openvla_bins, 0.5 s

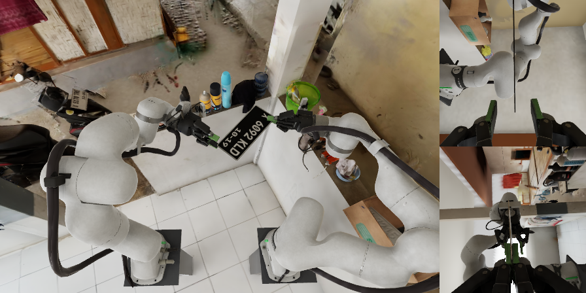R 210 -114 975, -98 -16 10, 1 49 87, 4. L -14 -18 927, 85 47 -24, 2 -48 -87, 50. Camera 1186, -1 -49 -87

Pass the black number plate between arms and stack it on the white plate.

128 128 128 128 128 128 0 131 130 127 127 130 127 140
